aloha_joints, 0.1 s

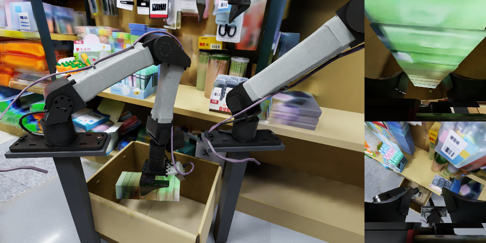R joints 40 47 73 -66 31 23, 192 -169 309, 83 2 -55, 3 -100 1, 87. L joints -61 157 54 10 0 35, 125 45 -268, -3 5 -100, -99 11 4, 82. Camera -416 -4 285, 88 -12 -46, -11 -99 5
[-1.063, 2.741, 0.939, 0.179, 0.006, 0.612, 0.95, 0.691, 0.822, 1.281, -1.156, 0.541, 0.399, 1.00]

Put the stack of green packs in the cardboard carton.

[-1.063, 2.914, 1.052, 0.290, 0.007, 0.607, 0.69, 0.691, 0.822, 1.281, -1.156, 0.541, 0.399, 1.00]
